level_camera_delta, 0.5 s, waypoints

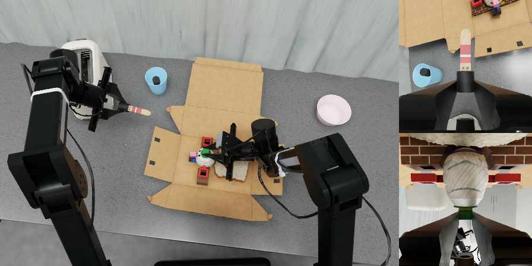R 30 855 309, -93 34 12, -12 0 -99, 18. L -211 750 406, 51 84 18, -25 35 -90, 23. Camera 956, 1 92 40, 100 -1 0

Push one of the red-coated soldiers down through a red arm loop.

R500500500500500500482 L547459496540565498477
